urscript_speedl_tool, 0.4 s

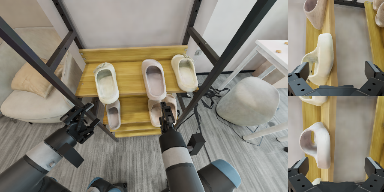R 71 380 189, -10 25 96, 6 97 -25, 85. L -197 377 181, 44 25 86, -2 96 -27, 85. Camera 1246, 0 82 57, 100 0 0

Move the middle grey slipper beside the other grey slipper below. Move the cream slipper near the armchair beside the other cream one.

speedl(in_tool([-0.003, -0.024, -0.001, 0.09, 0.02, 0.05]), a=5) # right
rq_move(0) # right
speedl(in_tool([0.005, -0.021, -0.001, 0.07, 0.05, 0.06]), a=5) # left
rq_move(0) # left
